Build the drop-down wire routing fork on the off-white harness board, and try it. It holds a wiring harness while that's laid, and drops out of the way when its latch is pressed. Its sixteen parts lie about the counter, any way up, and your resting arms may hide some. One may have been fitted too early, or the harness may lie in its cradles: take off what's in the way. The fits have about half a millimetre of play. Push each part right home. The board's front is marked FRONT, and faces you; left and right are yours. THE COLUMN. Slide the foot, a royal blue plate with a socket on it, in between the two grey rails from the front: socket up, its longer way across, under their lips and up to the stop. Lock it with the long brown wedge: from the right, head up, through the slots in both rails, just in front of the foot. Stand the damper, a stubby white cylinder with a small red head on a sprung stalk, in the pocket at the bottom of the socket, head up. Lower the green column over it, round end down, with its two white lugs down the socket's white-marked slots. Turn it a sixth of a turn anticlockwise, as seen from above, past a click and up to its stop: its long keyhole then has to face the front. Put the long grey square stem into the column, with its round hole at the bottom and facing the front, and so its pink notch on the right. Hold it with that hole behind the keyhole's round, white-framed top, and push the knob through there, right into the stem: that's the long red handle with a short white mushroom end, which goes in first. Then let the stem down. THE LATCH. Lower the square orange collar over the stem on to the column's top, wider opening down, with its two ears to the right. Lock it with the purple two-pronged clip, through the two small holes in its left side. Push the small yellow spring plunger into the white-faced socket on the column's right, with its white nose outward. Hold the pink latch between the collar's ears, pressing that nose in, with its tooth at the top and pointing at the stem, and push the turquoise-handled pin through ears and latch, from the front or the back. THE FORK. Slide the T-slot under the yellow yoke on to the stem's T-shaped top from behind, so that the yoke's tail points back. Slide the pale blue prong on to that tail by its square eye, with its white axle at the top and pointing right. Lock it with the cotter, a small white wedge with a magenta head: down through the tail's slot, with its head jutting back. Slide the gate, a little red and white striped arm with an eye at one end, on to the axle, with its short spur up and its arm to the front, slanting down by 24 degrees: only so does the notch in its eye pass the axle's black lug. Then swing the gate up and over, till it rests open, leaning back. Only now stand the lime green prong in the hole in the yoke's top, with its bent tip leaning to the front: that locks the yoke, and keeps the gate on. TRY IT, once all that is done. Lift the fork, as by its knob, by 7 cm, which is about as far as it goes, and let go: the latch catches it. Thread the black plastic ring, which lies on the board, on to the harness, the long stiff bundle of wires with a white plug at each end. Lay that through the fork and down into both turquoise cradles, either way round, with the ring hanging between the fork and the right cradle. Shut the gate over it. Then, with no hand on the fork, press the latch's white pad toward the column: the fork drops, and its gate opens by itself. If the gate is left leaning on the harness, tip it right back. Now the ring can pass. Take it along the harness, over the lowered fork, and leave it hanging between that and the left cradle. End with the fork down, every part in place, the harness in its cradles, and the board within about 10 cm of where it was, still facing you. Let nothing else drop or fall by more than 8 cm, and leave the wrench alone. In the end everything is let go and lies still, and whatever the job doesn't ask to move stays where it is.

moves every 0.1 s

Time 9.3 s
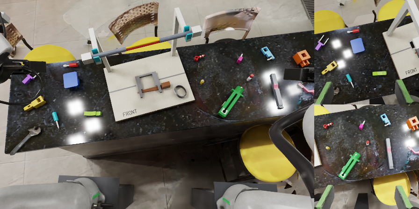C571 R597636317503588547600500495085e574591170 L413635324501588548600500497085e427591175

R493500503497506503500 L497513508493499500500
R486500506495513507500 L495525515486498500500
R486500506495512507500 L495525516486497500500
R480497510494513507493 L492529523485497500500
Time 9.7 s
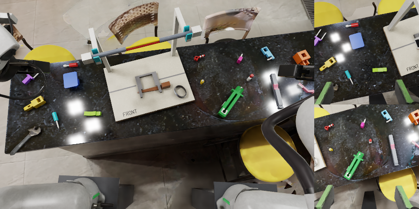C571 R593637318502590544599505486085e573589171 L413641326501592540600500498085e427586181

R476496513493514507493 L491531527485496501500
R471495516492516507495 L490534530485495501500
R466495519492517507490 L490538532485495501500
R462495521491517507490 L489540534486494501500
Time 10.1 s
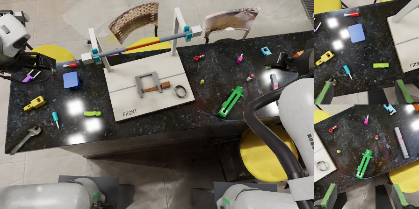C571 R584637322502592539595510471074e571584177 L411652331501597526600499500085e426575196

R460496522491517507490 L489541534487494502500
R459496523491517507490 L490542533489494502500
R458495524492517507491 L491543531490494502500
R457495525492517507493 L492543529491494502500
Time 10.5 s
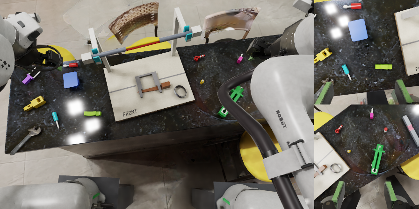C571 R571637328502594533589513456059e569578186 L409666338501599514600499505085e425568214

R469495519493513505500 L493530523493495502500
R469495518493513505491 L494530522495495502500
R466495519493514505491 L494531523496494502500
R460495521493515505493 L494537524496494502500
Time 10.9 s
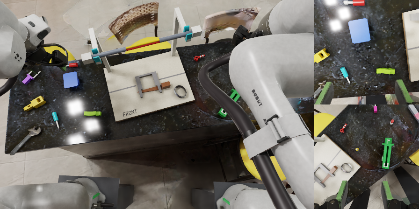C571 R561637333502596528582514444050e567574195 L408676342500600507600499509085e424566228

R467495518494512504500 L495530520497495501500
R466495519493512504490 L494532521497495501500
R464495520493513505490 L494534523498495501500
R458495522492515505493 L494538525498494500500
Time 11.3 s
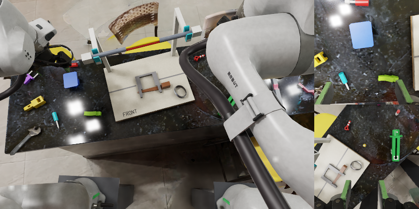C571 R551637338502597523574514434040e565570203 L407686346499600503599500513085e423565240

R466495518494512504500 L495531521499495500500
R464496519493512504500 L495534522499495500500
R463495520493514504500 L495536522500494500500
R459495522492515504500 L495540523500494499500
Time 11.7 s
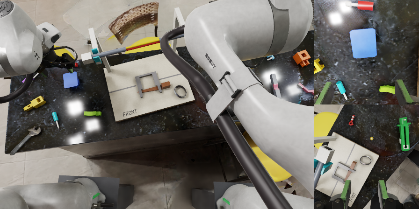C571 R539637342501598518565513425040e565568213 L405697349499600500599501517085e423567251

R467495519493512503500 L496532520500495499500
R467495520493513502500 L496534518500496499500
R467495522493514502500 L496536518501496500500
R462494524493516501500 L497541517501497500500
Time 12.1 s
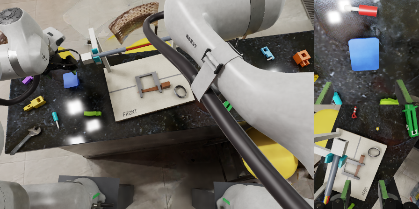C571 R528637347500599513554511417040e565567224 L404707352500600499598500520085e422570261

R469494520494512501500 L498534514
R468496521493513501500 L498522512
R468497521493514501500 L499510511
R466497522493515501500 L500501510
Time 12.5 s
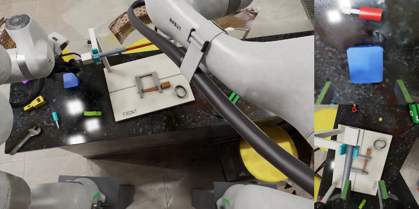C571 R518638351501600508543507410040e567566236 L403715353500600498598501521085e421572268

R470497519493512501500 L500498509
R476501517494510501500 L501498508
R482505514495509501500 L501499506
R485507511496507501500 L501500503
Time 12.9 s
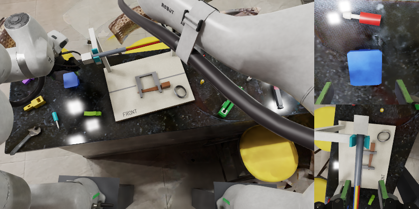C571 R511640356500600503534503406040e569568248 L403714355500600500598500521085e421572269

R487506507496506500500 L501501502
R489504505497505500500
R490502504498504499500
R492502504498504499500
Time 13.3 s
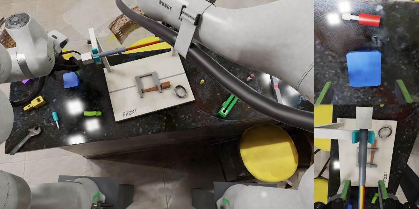C571 R508643357499600501530502405040e570569253 L404714356500600500598500521085e421572269

R492502504498504499500
R492502504498504499500
R494500503498503499500
R496498502
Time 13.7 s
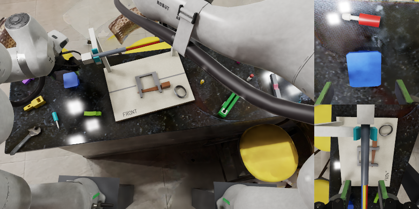C571 R506645358499600500528501404040e570570256 L404714356500600500598500521085e421573269

R498496502
R499495501
R499495501
R499496500
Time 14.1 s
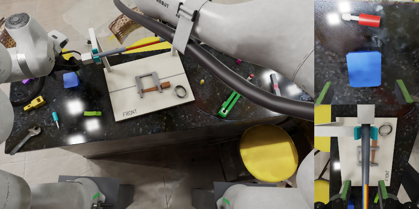C571 R506644358500600500527500404040e570571257 L404714356500600500598500521085e421573269

R499498500
hold
hold
hold
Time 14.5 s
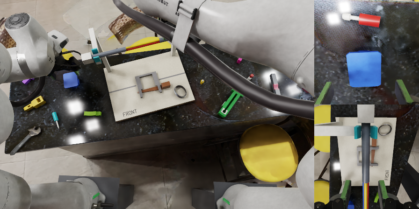C571 R506644358500600499527499404040e570571258 L404714356500600500598500522085e421573269

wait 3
R500509499 L500509499
R499516498 L500517499
R499520497 L500521500
R499523498 L500523499
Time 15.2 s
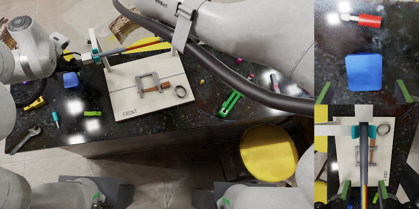C571 R505646357500600497527497404040e570571258 L404718356500600500598500522085e421574271

R500522501 L500520499
R500520502503500500500 L500517500
R501517502504500500500 L499513500
R501515502504500501500 L499511501
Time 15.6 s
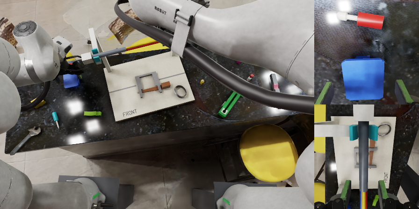C571 R505651357500600497527497404040e570571259 L404723355500600500597500522085e421576275

R501514502503500501500 L499510501
R502514501 L499510501
R502513502 L499510501
R502511502503501500500 L499507501
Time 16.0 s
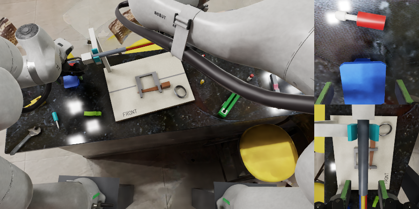C571 R505654357500600497527497404040e570571259 L404726355500600500597500523085e421577277

R502508503503501500500 L499504502
R502506503503501500500 L499502502
R502506503503500501500 L499501502
R501505503
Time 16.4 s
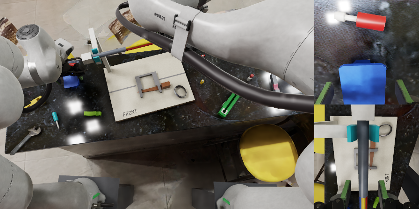C571 R505654357501600498527498404040e570571259 L404726355500600500597500523085e421577278

R502505502
R503504501
R504502500
R503500499
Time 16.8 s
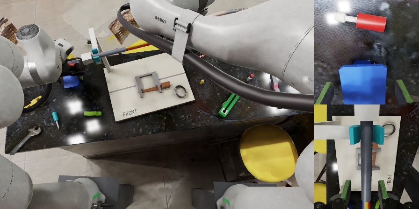C571 R505656358500600499527500404040e570571259 L404727356500600500598500522085e421577278

R502498498
R501497497
R500497498
R500499498
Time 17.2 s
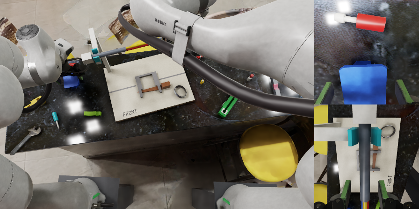C571 R506655358501600501527501404040e570571258 L404727356500600500598500521085e421577278

hold
hold
hold
hold
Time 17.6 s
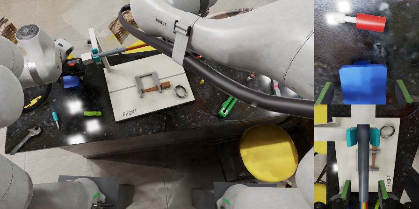C571 R506655358500600500527500404040e570571257 L404727356500600500598500521085e421577278

hold
hold
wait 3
R499500501500500500460 L500499500500500500460
R499500501500500500460 L500499500500500500460
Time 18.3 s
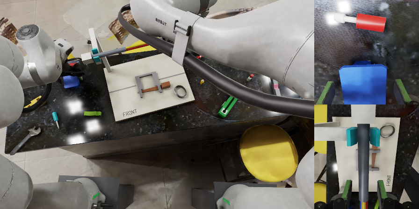C571 R506655358500600500527500404032e570571257 L404727356500600500598500521078e421577278

R499500501500500500463 L500499499500500500460
R499500501500500500473 L500500499500500500460
R499500501500500500483 L500500499500500500460
R499500500499500500486 L500500499500500500460
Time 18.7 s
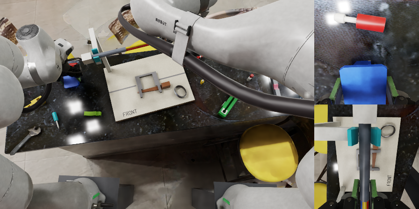C571 R506655358500600501527501404015e570571257 L404727356500600500598500521061e421577278

R499500500499500500486 L500500499500500500460
R499500500499500500486 L500500499500500500460
hold
hold
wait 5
